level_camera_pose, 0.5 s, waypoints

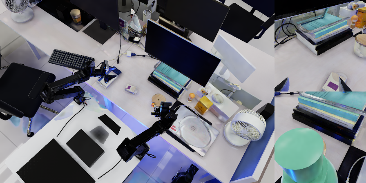R 216 1356 607, 7 46 89, 100 2 -9, 46. L -126 1335 868, 95 22 20, 21 -1 -98, 60. Camera 1535, 2 88 47, 100 -3 0
R554839402507546589600502491046 L469834467595522520521499402060

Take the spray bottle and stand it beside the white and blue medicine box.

R540837414483543589598500519001 L477827462596526496496499400060
